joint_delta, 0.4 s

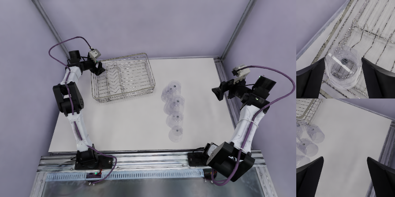R joints -37 63 62 -37 -56 -34, 298 -365 279, 85 41 -34, 43 -90 0, 90. L joints 11 136 114 -20 47 44, 606 316 118, 64 -62 -46, -74 -65 -16, 71. Camera -156 -6 947, 51 1 -86, -3 -100 -2

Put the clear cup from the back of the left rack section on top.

R500500500500500500501 L511466470545552440460
